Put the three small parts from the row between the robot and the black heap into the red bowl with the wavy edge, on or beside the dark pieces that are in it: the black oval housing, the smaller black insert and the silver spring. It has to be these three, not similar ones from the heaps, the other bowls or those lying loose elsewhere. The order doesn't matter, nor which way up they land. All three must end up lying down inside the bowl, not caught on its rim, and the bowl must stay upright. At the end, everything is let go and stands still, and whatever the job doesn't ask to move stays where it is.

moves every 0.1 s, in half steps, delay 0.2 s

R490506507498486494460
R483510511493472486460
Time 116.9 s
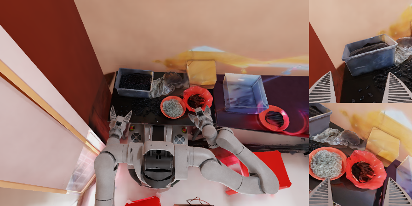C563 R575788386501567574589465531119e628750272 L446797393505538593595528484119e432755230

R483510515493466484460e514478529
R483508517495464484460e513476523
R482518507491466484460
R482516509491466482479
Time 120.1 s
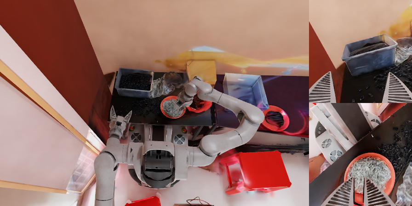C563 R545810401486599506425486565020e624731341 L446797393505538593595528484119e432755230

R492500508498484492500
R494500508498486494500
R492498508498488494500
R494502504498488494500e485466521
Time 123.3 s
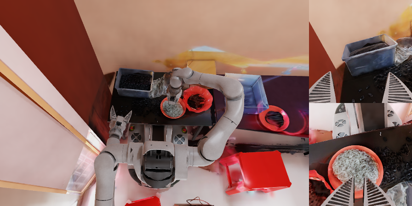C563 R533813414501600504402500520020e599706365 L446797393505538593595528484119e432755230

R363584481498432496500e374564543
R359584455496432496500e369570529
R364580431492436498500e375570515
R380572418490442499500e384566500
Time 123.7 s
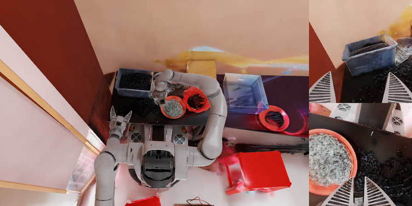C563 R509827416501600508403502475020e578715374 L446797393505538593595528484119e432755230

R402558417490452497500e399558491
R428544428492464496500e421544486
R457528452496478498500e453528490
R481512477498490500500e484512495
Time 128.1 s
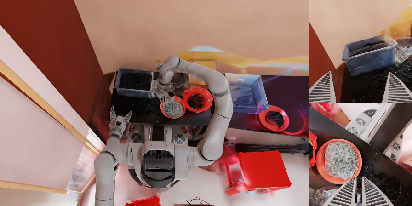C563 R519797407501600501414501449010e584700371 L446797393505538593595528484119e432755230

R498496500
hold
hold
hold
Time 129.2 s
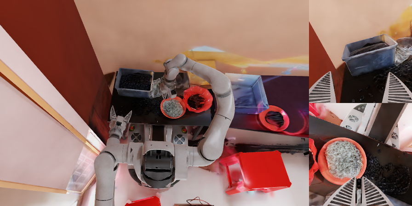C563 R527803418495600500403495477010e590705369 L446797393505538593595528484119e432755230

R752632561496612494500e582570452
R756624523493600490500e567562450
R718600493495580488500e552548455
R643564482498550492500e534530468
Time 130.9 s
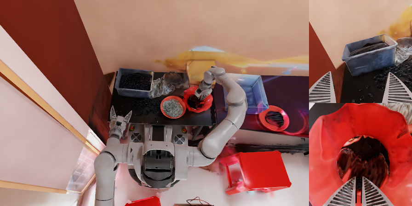C563 R595837433501600500434501575011e612723356 L446797393505538593595528484119e432755230

hold
hold
hold
hold
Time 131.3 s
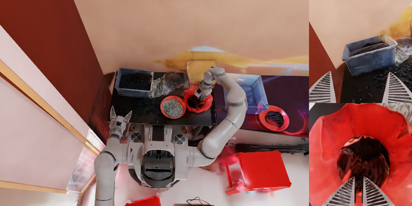C563 R595837433501600500434501575015e612723357 L446797393505538593595528484119e432755230

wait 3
R476490501500496502500e498494502
R416466500500484504500e491474511
R349434494502470504500e481450521
R319412477502460502500e473430523
R326406457502458500500e471426522
R365420451502462496500e475432515
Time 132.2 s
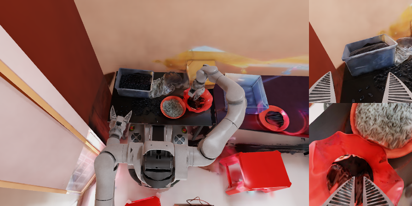C563 R575829430499600499424500565015e609717359 L446797393505538593595528484119e432755230

R418448462502474496500e482454509
R465474486502490498500e494478502
R492490498
R498496502
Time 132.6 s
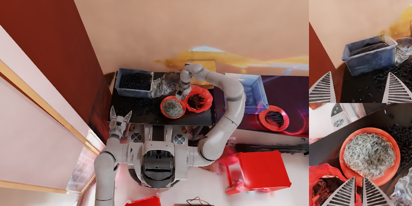C563 R552817422501600499412501547015e605707362 L446797393505538593595528484119e432755230

R498496502
R498496502
R498496502
hold
hold
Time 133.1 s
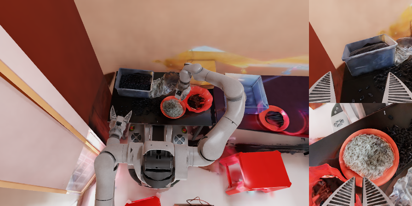C563 R551816421501600499412501547015e604706362 L446797393505538593595528484119e432755230

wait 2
R476512491500496500500e492500506
R418542464500488500500e465504524
R354580422500478500500e432510542
R323606373498468498500e407518551
R334610345498466498500e396524547
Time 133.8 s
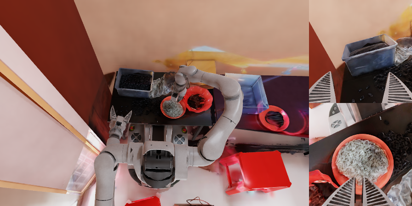C563 R540821417501600500409500542015e600706365 L446797393505538593595528484119e432755230

R372594349498470500500e406524535
R424562392500478500500e437518519
R471528449500490498500e470510508
R495512486
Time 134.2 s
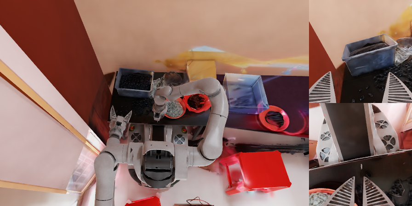C563 R510839391500600500403500523015e583709372 L446797393505538593595528484119e432755230

R500506498
R502504498
hold
hold
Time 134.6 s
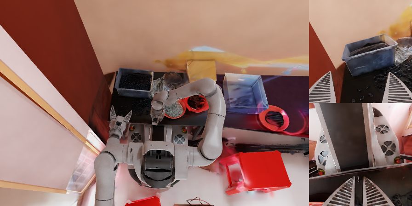C563 R508841387501600500402501521015e579711373 L446797393505538593595528484119e432755230

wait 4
R502510502e500506500
R504528502500502500500e500518500
R502532502e498520502
R500518500e500512500
R498504500
R498504502
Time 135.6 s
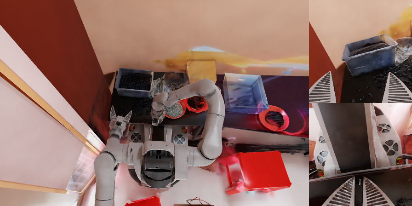C563 R508845387501600500402501521015e579713374 L446797393505538593595528484119e432755230

hold
R498504506
R498504506
R498502502
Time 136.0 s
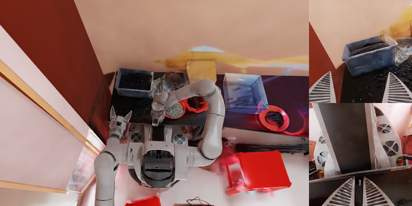C563 R509845387501600500402501521015e579713374 L446797393505538593595528484119e432755230

hold
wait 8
R498502502500502502485
R498502502500502502485
hold
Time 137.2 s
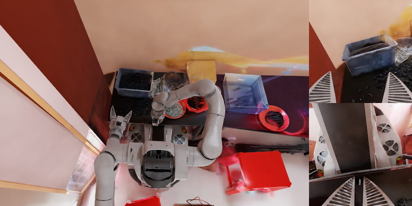C563 R508845387501600500402501522008e579713374 L446797393505538593595528484119e432755230

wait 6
R517484509500502498498e512488497
R558442529500508496498e545458486
R599386547498514496498e584424466
R615344550500516498498e607408442
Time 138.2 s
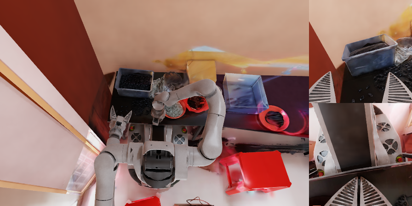C563 R511843389501600500403501524002e583711372 L446797393505538593595528484119e432755230

R606330540502516502498e608412426
R579348522502512506498e592430425
R547396512502506506498e559458445
R518454503e525482475
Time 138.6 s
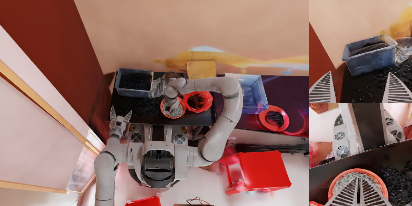C563 R532816396502600499406503534002e600697363 L446797393505538593595528484119e432755230

R504486498
R500496494
R498496494
R498496494
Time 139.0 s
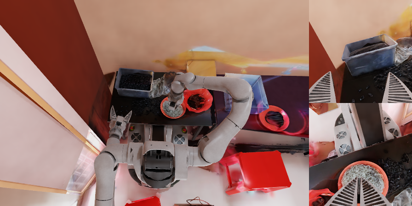C563 R537807398501600500407500536002e606693357 L446797393505538593595528484119e432755230

R500496494
R500498496
hold
hold
R505504514500508502498e504506500
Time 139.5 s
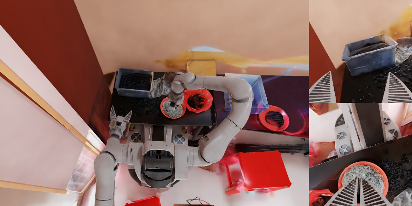C563 R536806397500600500406501535002e607693357 L446797393505538593595528484119e432755230

R521520549500532506498e512526499
R553544595501564510498e522554499
R600572621501590510498e530576494
R654598618498602504498e533586488
R697614590494604498498e533588482
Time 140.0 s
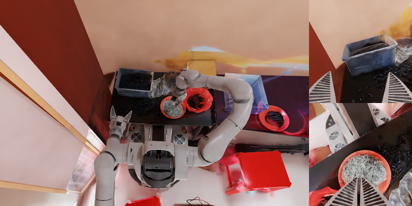C563 R544811410496600501421496562002e610699356 L446797393505538593595528484119e432755230

R711614551494598494498e531580476
R693598514493580490498e525564477
R632564495496550492498e515542483
R558530495498520496498e506520492
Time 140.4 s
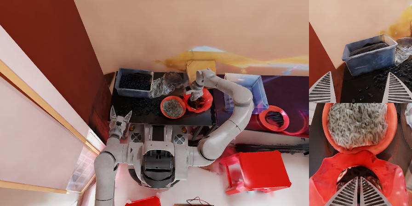C563 R581831427497600501478499598002e616714353 L446797393505538593595528484119e432755230

R516510499
R504504500
hold
hold
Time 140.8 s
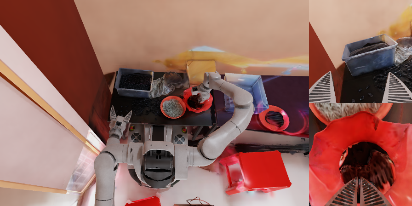C563 R592837426500600499493501600002e617718351 L446797393505538593595528484119e432755230

R502502502500502500525
R500500502500500500525
R500500502500500500517
hold
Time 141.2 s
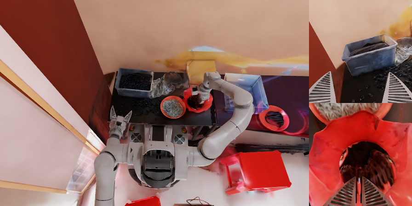C563 R593837426500600499494501600017e617719351 L446797393505538593595528484119e432755230

hold
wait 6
R458482506502496502500e493486510
R365436513504484506500e468450534
R282390499506472508500e439406553
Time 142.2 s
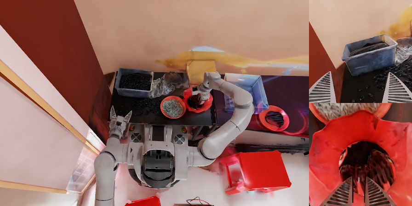C563 R591837426500600499493501600025e616717352 L446797393505538593595528484119e432755230

R272376462504468500500e421378552
R330394431501470490500e418380538
R413434440501480488500e441412517
R477472475502492492500e474458505
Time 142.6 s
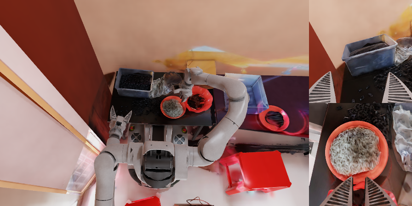C563 R551818420496600499477500597025e606702360 L446797393505538593595528484119e432755230

R502492498
R506500502
R506500502
R506500502
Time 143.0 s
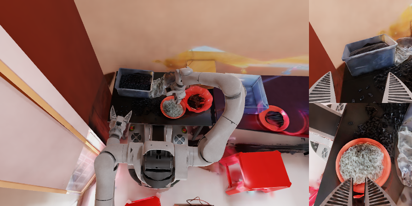C563 R543812414500600499470501596025e600693362 L446797393505538593595528484119e432755230

R504500500
hold
hold
hold
R480518497500498500500e485510513
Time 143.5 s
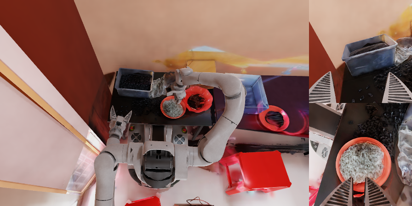C563 R544812414500600499471501596025e598693363 L446797393505538593595528484119e432755230

R425564480500492498500e446536539
R359616445500484498500e401572563
R325644401498480498500e375600565
R331634375496480500500e376606549
R382592394494484500500e411580525
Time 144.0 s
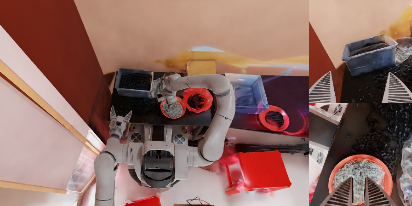C563 R525826409501600502465499594025e588701369 L446797393505538593595528484119e432755230

R447542445496492500500e460540508
R485512487
R494502498
R494500498
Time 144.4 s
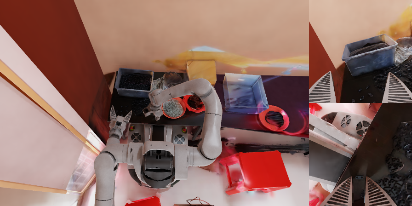C563 R506841394501600500457501590025e572714375 L446797393505538593595528484119e432755230

R494500498
R494500498
hold
hold
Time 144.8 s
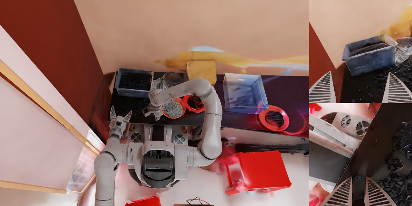C563 R506841394501600500457501590025e572714375 L446797393505538593595528484119e432755230

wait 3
R500508500e500504500
R502524502e498516500
R504530500e498518500
R504520498e498510500
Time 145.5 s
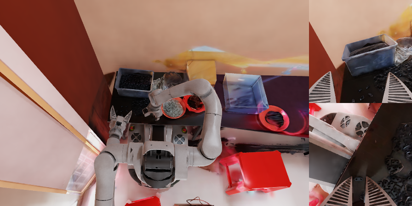C563 R505842394500600500457500590025e572715375 L446797393505538593595528484119e432755230

R500506500
hold
hold
hold
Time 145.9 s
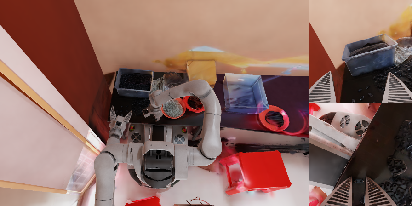C563 R505845394500600500457500590026e572716375 L446797393505538593595528484119e432755230

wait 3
R502502500500498500489
R502502500500498500489
R502498500500498500493
R502498500
hold
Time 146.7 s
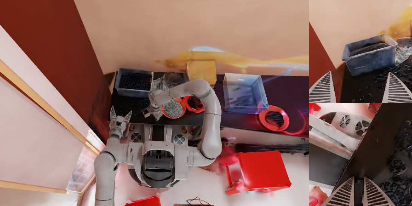C563 R505845394500600500457500590017e572716375 L446797393505538593595528484119e432755230

hold
R502498500500500500507
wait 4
R517482509500502498500e512490499
R556432533500512496500e546466492
R595372559500526496500e585438480
R620328570502536498500e610422462
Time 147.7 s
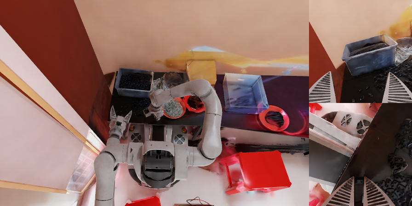C563 R508842394501600499458502591018e575714374 L446797393505538593595528484119e432755230

R619314558504538502500e615424446
R600336537504534504500e599440443
R565390521504522504500e566464456
R527452511504510502500e529484478
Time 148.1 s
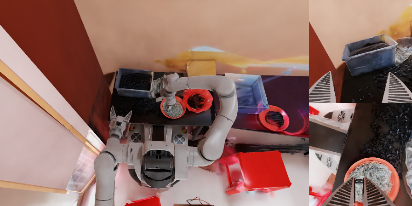C563 R530810404502600498478503598018e593701368 L446797393505538593595528484119e432755230

R506486504
R498496502
hold
hold
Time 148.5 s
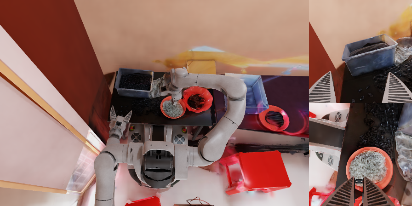C563 R536800406501600499485501599018e600698363 L446797393505538593595528484119e432755230

R503504512500504502500e504508500
R514520539500514506500e508526502
R538546574499524510500e514550501
R569572601499534510500e518570501
R609600600498542506500e520584497
R647618584496544500500e522590493
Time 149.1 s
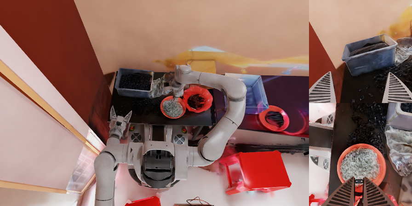C563 R541805417496600501497499600018e602704363 L446797393505538593595528484119e432755230

R672626563496544496500e519588487
R674620531496538494500e519578483
R651600510496530492500e515562483
R598566497496518492500e505540490
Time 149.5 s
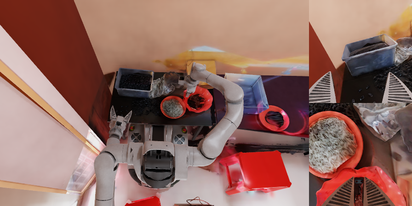C563 R571826435496600501527500596018e606719361 L446797393505538593595528484119e432755230

R542532494498506496500e502518496
R510512495
R504504498
R504504498
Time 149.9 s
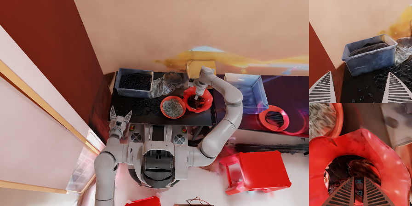C563 R587836435500600500537500593018e608726359 L446797393505538593595528484119e432755230

R504504498
R504504498
R502504498
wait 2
R500502500500500500514
R500500500500500500508
hold
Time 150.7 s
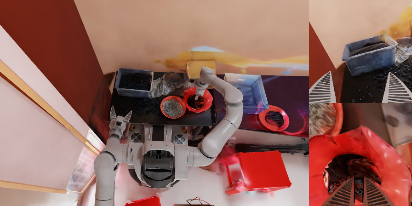C563 R587837435500600500537500593020e608726359 L446797393505538593595528484119e432755230

hold
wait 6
R514464495500506500500e510478495
R539386480500518498500e535434476
R548326461500526500500e550402457
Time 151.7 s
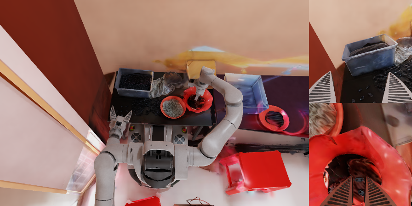C563 R588836435500600499538500593026e609725358 L446797393505538593595528484119e432755230

R534348466502522502500e544416458
R513420487504512502500e521460477
R502476498
R498496498
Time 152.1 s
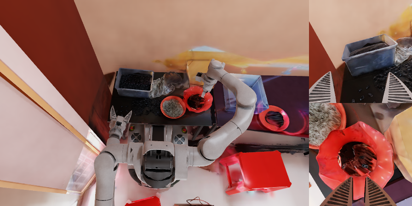C563 R596811428501600499549500587026e616712353 L446797393505538593595528484119e432755230

R496496500
R496496500
R494496500
R496496500
hold
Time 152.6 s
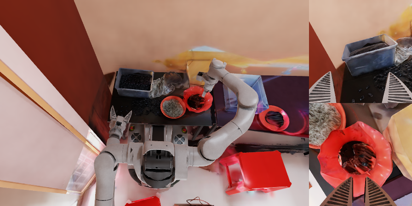C563 R596810428501600500550500586026e617711352 L446797393505538593595528484119e432755230

hold
hold
hold
hold
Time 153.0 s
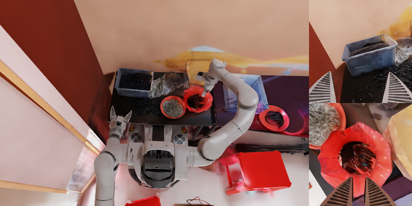C563 R596810428500600500551500586026e617711352 L446797393505538593595528484119e432755230

hold
hold
hold
hold
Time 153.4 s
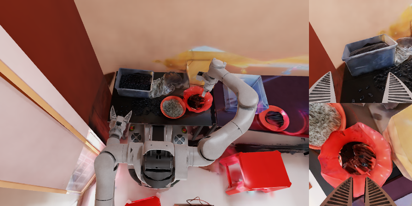C563 R596809428500600500551500586026e616711352 L446797393505538593595528484119e432755230

hold
hold
hold
hold
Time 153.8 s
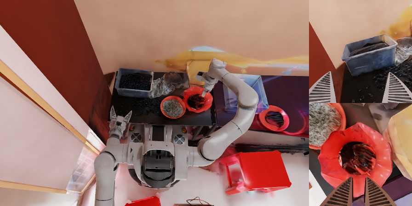C563 R596809428500600500551500586026e616711352 L446797393505538593595528484119e432755230

done
